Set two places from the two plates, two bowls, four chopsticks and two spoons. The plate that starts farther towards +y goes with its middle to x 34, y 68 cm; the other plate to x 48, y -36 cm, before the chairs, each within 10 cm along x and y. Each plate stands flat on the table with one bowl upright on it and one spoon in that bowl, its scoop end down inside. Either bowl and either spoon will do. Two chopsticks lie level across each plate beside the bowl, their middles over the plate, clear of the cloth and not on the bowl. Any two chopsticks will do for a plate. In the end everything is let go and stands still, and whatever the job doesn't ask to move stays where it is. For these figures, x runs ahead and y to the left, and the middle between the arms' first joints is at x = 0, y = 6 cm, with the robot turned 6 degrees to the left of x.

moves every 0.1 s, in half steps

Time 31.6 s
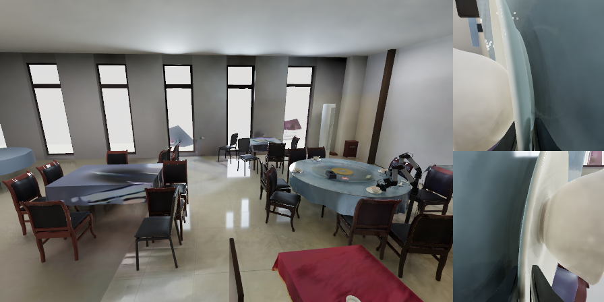C515 R999828999499539592501408539018 L999825924408538486537593508019

R503512494494500497516 L511532497494504489517
R506516492492498494500 L513528496494504489500
R507514490493496493500 L511520497494504489500
R507514490492496491500 L511518497496504490500
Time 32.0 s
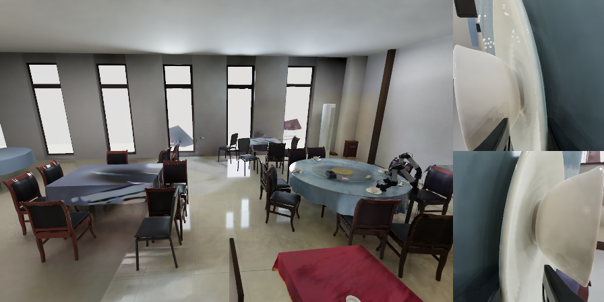C515 R999828999499538592504408538026 L999826924409538485537592508027

R507512473492496491500 L528518500494504489500
R507512456492496491500 L545516503494504489500
R509510435492496491500 L568514503493504490500
R509508415490494490500 L585510503493504490500
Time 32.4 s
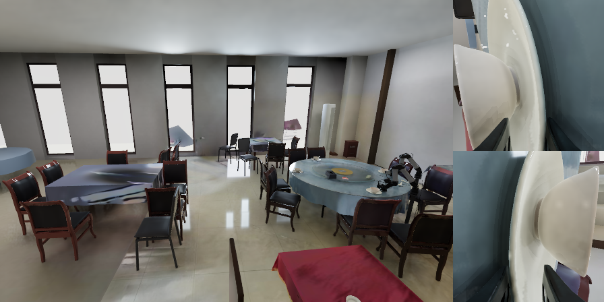C515 R999827999499538593505408538026 L999827925409539487538592509028

R513490417490498490500 L583486502494502491500
R520472424489500489500 L576472495492498489500
R519468425475512497495 L586470505496492479495
R514478421462520504495 L605482517497490469495
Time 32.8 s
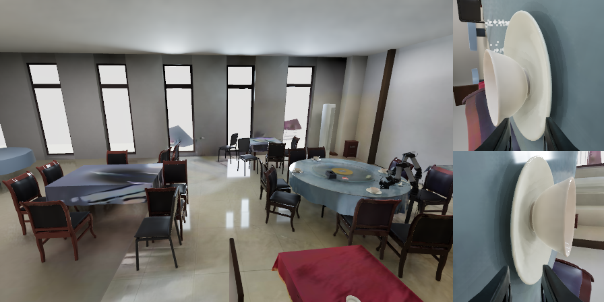C515 R999820999496540591512409540023 L999818932408539491537591516025

R509496412446530511500 L633508534499486453500
R513516402432534514500 L651528536497480441500
R526528393426538517500 L671536533497476432500
R530528388424542520500 L689530540503474426500
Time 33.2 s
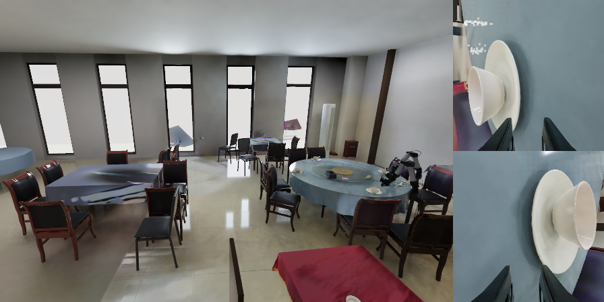C515 R999816999497560580536426557022 L999816947415552495549583527023

R526522384425542527500 L706520549509472424500
R517516384428544532500 L712516546510468422500
R510510383432544539500 L705518530509466424500
R503506381436544544500 L685528508500464429500
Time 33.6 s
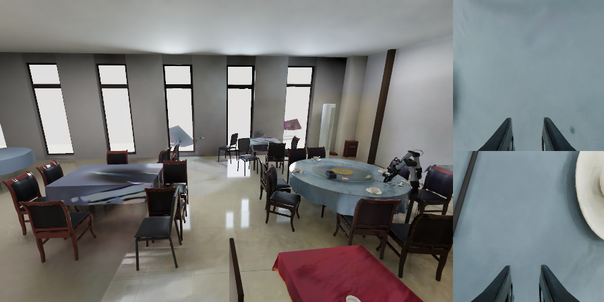C515 R999817999492579561564457563022 L999813970435575510569554548023

R498504384442542546500 L664536489495466435500
R495504390446540545500 L654532496495468441500
R502522411455532537500 L650524512502472445500
R506538429462526527500 L655518526506476449500
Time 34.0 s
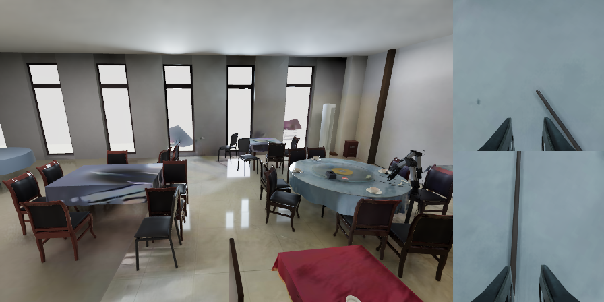C515 R999816999478585548583490555022 L999813982456588517574525562023

R511554455472516511500 L644518526506478452500
R513560470479508501500 L634522524504478456500
R517552477484502493500 L603538507499482465500
R528548480487498487500 L576554495493486473500
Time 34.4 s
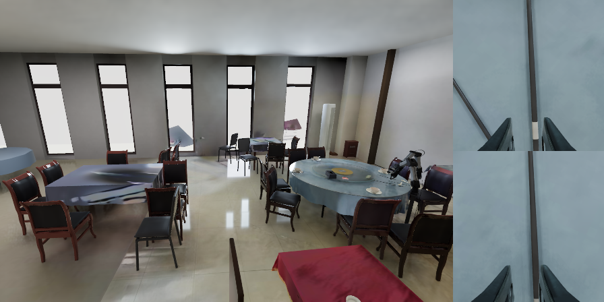C515 R999820999473586544587502550022 L999812994472592528571500571023

R534536480490496484500 L542570478486492483500
R535530482490496484500 L518576470482496490500
R538530482490494482500 L510560465480500494500
R541530482490494482500 L506548458477502497500
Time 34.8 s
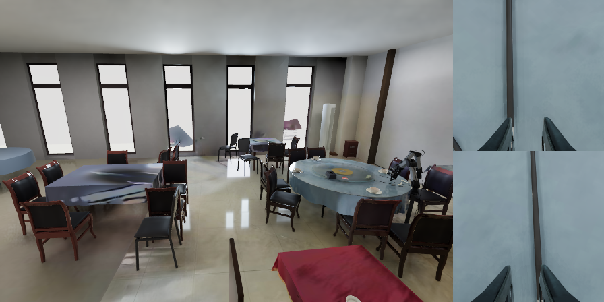C515 R999821999472586543587503549022 L999817997476592530568494573023

R537528483492494480500 L504538451476502499500
R530520487493496484500 L502538448473504499500
R517512492497496489500 L503538446473504499500
R509504494 L502538445472504500500
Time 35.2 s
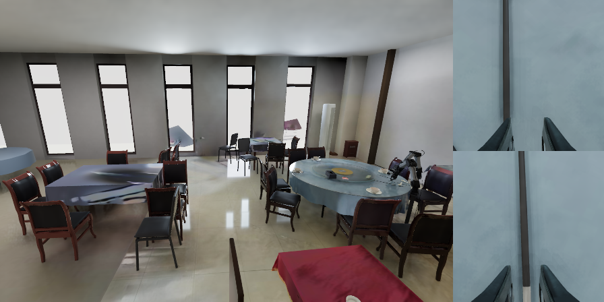C515 R999824999478589539586499550022 L999818997476592530568493573023

L500536446473504501500
L499528453476504501500
R496498501 L499518462482502501500
R496498501 L499508473489502503500
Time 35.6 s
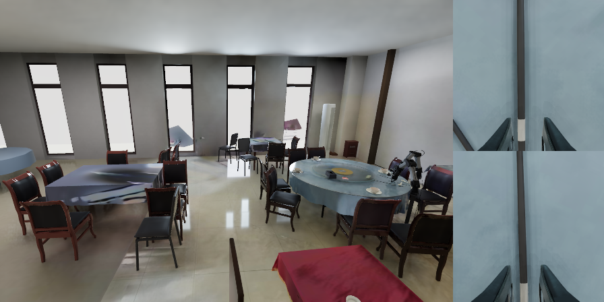C515 R999824999479590539586498551022 L999822992477595522568499573023

R496498501 L499502484494502503500
R496496501 L500500494
R496496501 L501496501
R496496501 L500494506
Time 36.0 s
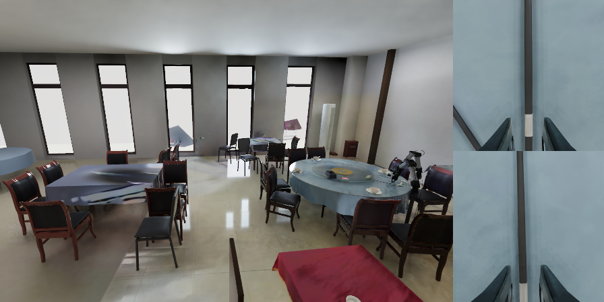C515 R999824999479590539586498551022 L999822990477595520569502573023

R496496501 L499494504
R496496501 L499494504
R496496501 L499496504
R496496501 L499496504
R496498501 L499496504
R496498501 L499496504
L499496501
L499496501
R496512504 L497510503
R494524506 L496524504
R491538508 L494536506
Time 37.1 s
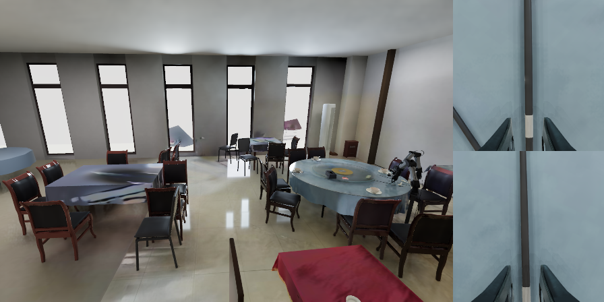C515 R999826999479589539586498551022 L999823990476595521569501573023

R491544508501498501500 L494548508500502500500
R493536510 L493550507
R494528508 L493546504
R500524508 L493536504
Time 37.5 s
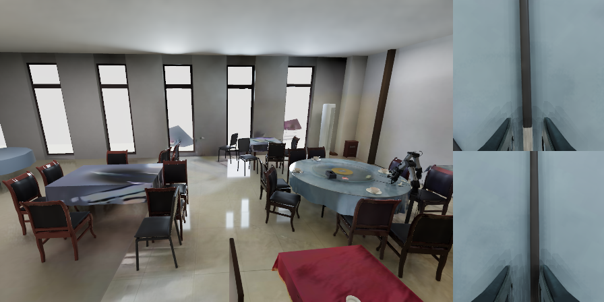C515 R999830999477589539585498553022 L999828991476595520570502571023

R506526509 L494532506
R508522509 L496526504
R513522507 L496524501
R516520504 L494520500
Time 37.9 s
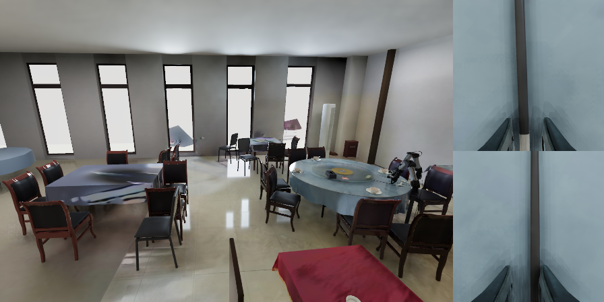C515 R999832999476588541585499553022 L999829991476595521570501571023

R516516504 L494518500
R514512503 L494518500
R514512503 L496518499
R513512501 L496516499
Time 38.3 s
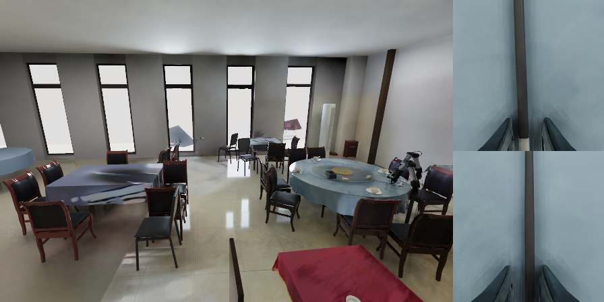C515 R999832999476588541585498553022 L999831991476595521570502571023

R510508499 L496510499
R510508499496500499478 L497506500500498497477
R510508499497500497478 L497506500500498497477
R511508500499500496493 L497506497499498499492
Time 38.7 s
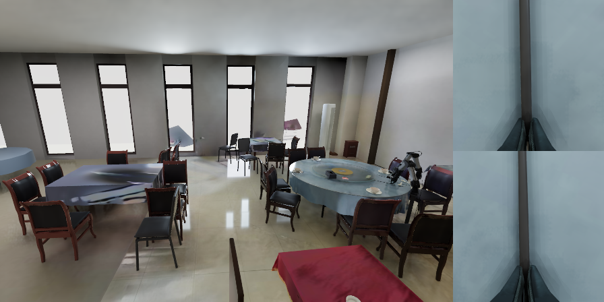C515 R999832999475588540585500553006 L999831992476595522570501571006

R513508499497500494495 L500506497499500499495
R513508499497500494495 L499506496499500499495
R511506500497500494495 L500506497499500499495
R511506500 L500506497
R510506499 L500506497
R510506499 L500506497
R510506499 L500506497
R511488500 L500494494
R511470500 L500482492
R514432503 L506480472
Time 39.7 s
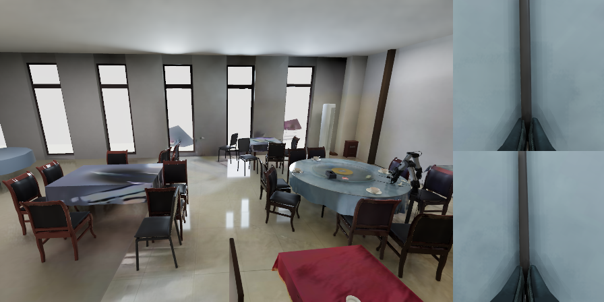C515 R999832999476589540585499553006 L999831992476595522570501571006

R514396503497502497495 L513478453
R520382526499506501495 L516468445
R520382548501510507495 L519458448
R545400585503516506495 L520430469
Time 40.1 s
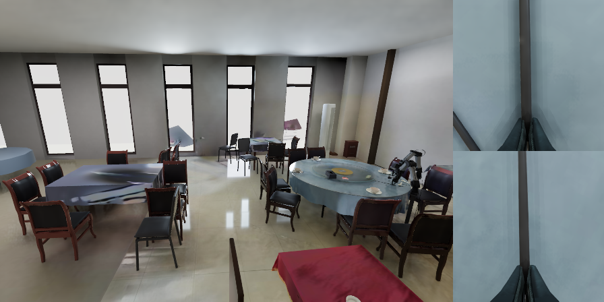C515 R999818999480590539587498549006 L999831984476595520570503572006

R568418608506520503495 L518400485
R583428620504520501495 L501388487506494497495
R587432622504518501495 L486386486508492497495
R582430619506516503495 L451406467508484497495
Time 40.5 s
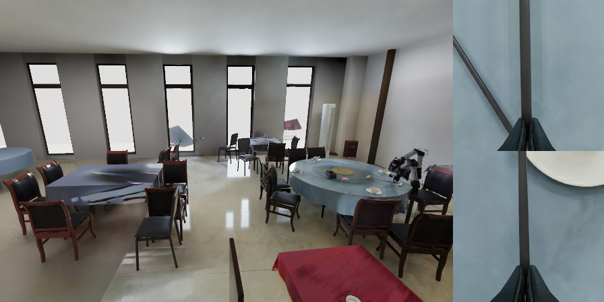C515 R999810999488590541594497533006 L999821981476595519569503572006

R579428619506514503495 L420432445506478497495
R576430616506512503495 L387452420501470499495
R570428619506512503495 L380458419504468499495
R552454612508508506495 L381454429508470500495
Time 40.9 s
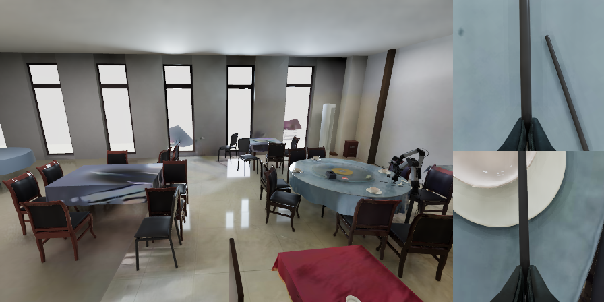C515 R999804999496591541598496519006 L999818966473596511554506584006

R541484603511506509495 L381452437511474500495
R521536581510500507495 L377452447513474501495
R504572566510498507495 L374456450513476501495
R477580545510496507495 L370458454511476503495
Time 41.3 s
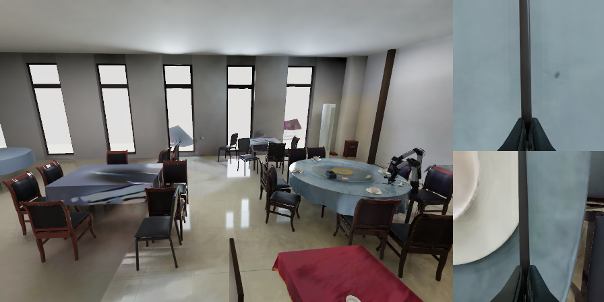C515 R999814999500593538599495514006 L999815953472596505536506593006

R456568535516496510495 L369458459511478503495
R440536537520496514495 L366458464510480504495
R433516535523496514495 L363456467511480506495
R443494534520500514495 L357452478513482507495
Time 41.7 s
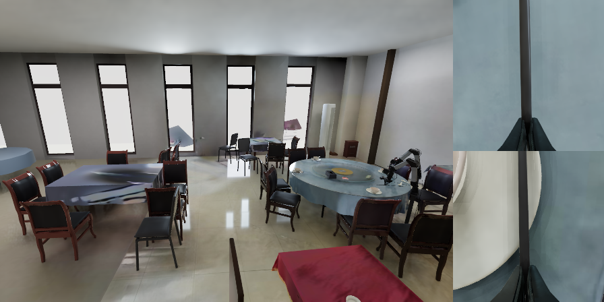C515 R999825999498592540599495516006 L999813942472596500518505598006

R458488522514500511495 L352454484510482507495
R469484517511500509495 L360462487506484506495
R473482515510500507495 L370466485504484504495
R476482515508500509495 L404486488504490504495
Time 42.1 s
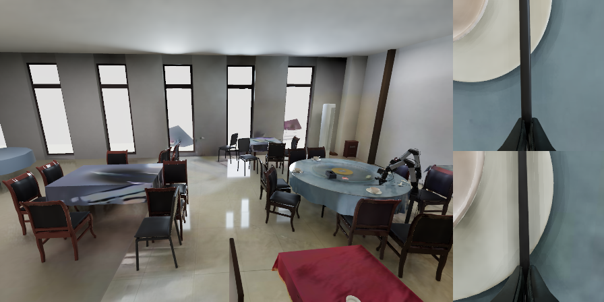C515 R999826999497591541599496516006 L999811937470595498503503600006

R476482515508500509495 L431504490503494503495
R479482515510500507495 L466530491
R482484515508500506495 L479544499506504506495
R487486513507502504495 L484536499507506507495
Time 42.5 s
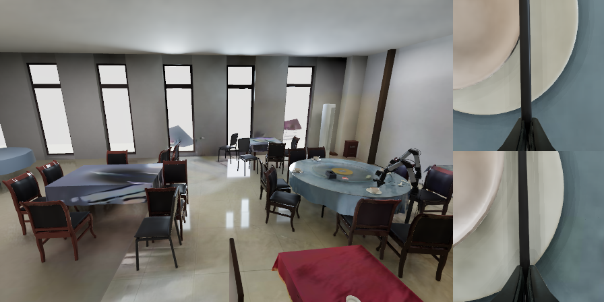C515 R999825999495590543599498516006 L999818934469595497500503600006

R494488511 L494536489506504503495
R497490508 L497520489
R500492506 L500506494
R501494504 L497494506
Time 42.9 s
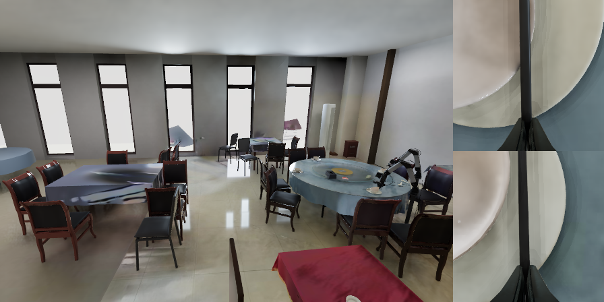C515 R999824999494589544599499515006 L999823931470595498501503600006

R503494503 L496488510
R501496501 L494486511
L494486511
L496488510
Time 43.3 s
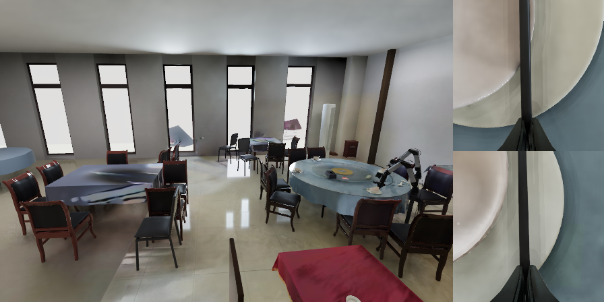C515 R999824999495589545599498515006 L999823931470596498501502600006

L494486508
L493488507
L491488506
L491488506
L491488506
L494488506
L493488504
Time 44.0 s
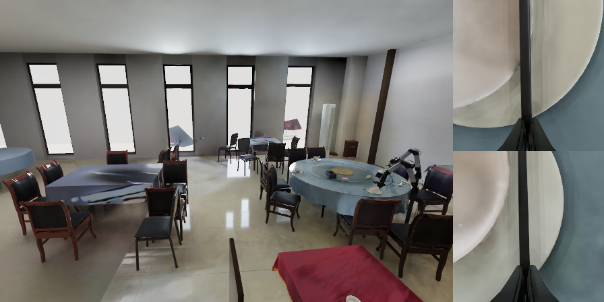C515 R999823999495589545599498515006 L999823931470595498501502600006

L493490504
L494492503
L499496501
hold
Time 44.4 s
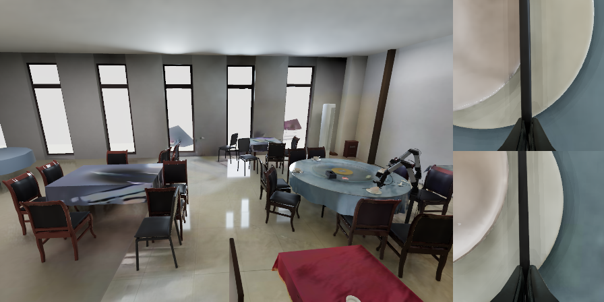C515 R999824999495589545599498515006 L999822932469595499501501600006

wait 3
R499510499 L503502508
R496518499 L501502518
R497526500 L501512518
R497532500 L503524514
R501534499 L507538504
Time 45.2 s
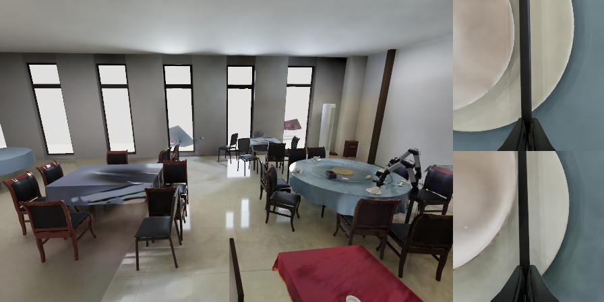C515 R999824999494589546599499516006 L999820935467594501503499600006

R504530496 L507546499496496496495
R506524494 L510546496494498494495
R507522493 L511540494494498494495
R507524493496500499514 L513534493494498494495
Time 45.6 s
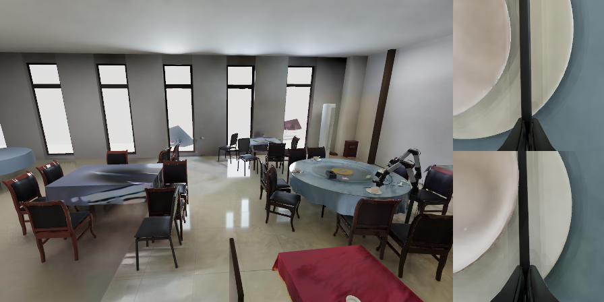C515 R999825999493588546599499516007 L999822935466594502502499600006

R507524493496500499509 L514534494494498494495
R509522492494500497506 L516534493493498493495
R509518492 L516534493493498493495
R506510494 L514530492493498493495
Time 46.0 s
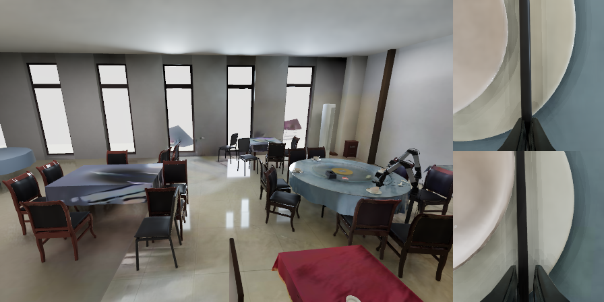C515 R999827999494589545599498516014 L999824935468595501502500600006

R504504496 L509518492496498496495
L504508493
L503502494
L503502494
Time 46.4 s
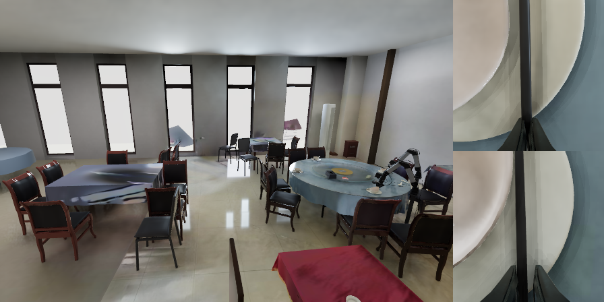C515 R999827999494589545599498516014 L999826935469595500502501600006

L501502496500498500514
L501502496500500500509
L500500497500500500507
hold
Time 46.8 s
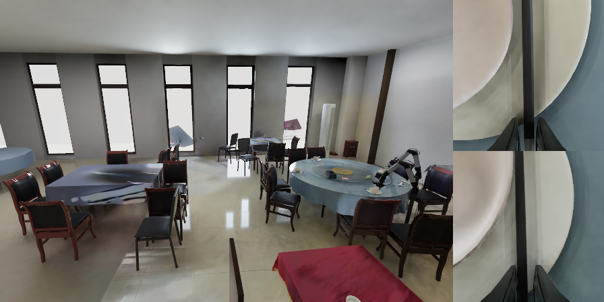C515 R999827999494589545599498516014 L999826934469595499501501600015

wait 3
R501484499
R504466499
R506434497
R507404501
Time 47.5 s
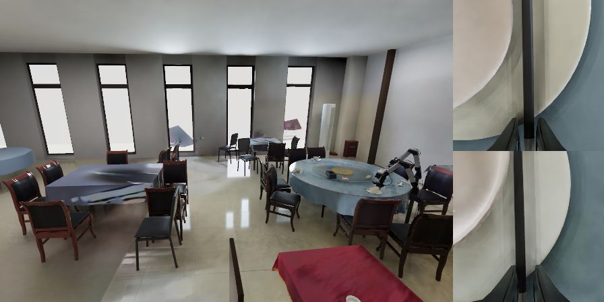C515 R999825999495591542599498516014 L999826934469595499501501600015

R497402492504498501500 L500480503
R490416479504496501500 L500464506
R483454432497490497508 L500430506
R472480398494486494508 L496396510
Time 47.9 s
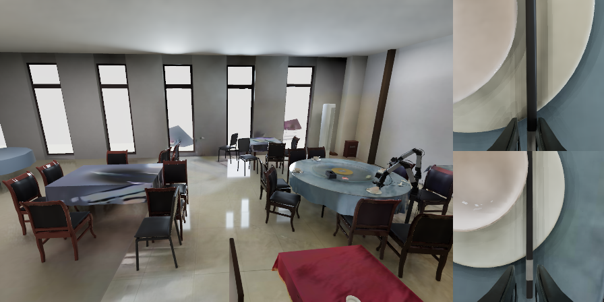C515 R999814999491590542598500521019 L999823934471596498501503600015

R466492367492484494505 L510392521503508503500
R468496357492486494500 L532408527503518503500
R483490409 L582450534499538496518
R497488463503506500500 L616480543496554493518
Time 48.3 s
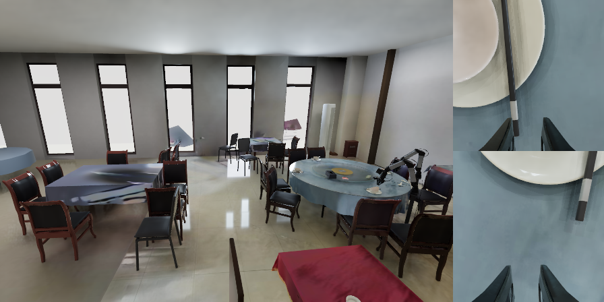C515 R999815999488593534594499534021 L999811939467594503511501599027

R508486506506512500500 L644498551497568492511
R510486513508510500500 L653500560500576492500
R506484514508508500500 L650496568503580494500
R506484514508508500500 L644492574507582496500
